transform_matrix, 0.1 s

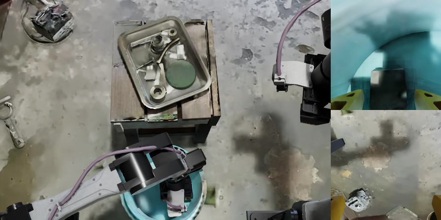R 284 -329 493, -1 -1 -100, 98 -21 -1, 91. L 94 -48 34, -43 -10 -90, -7 99 -7, 48. Camera 16 -4 1201, 32 0 -95, -1 -100 0
right matrix: 0.205 0.979 -0.013 0.284 0.979 -0.205 -0.008 -0.329 -0.010 -0.012 -1.000 0.493; gripper: 0.091
left matrix: -0.899 -0.072 -0.431 0.094 -0.033 0.995 -0.097 -0.048 0.436 -0.073 -0.897 0.034; gripper: 0.048

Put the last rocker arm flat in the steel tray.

right matrix: 0.204 0.979 -0.013 0.285 0.979 -0.204 -0.008 -0.329 -0.010 -0.011 -1.000 0.493
left matrix: -0.898 -0.079 -0.433 0.093 -0.038 0.994 -0.101 -0.050 0.439 -0.074 -0.896 0.028
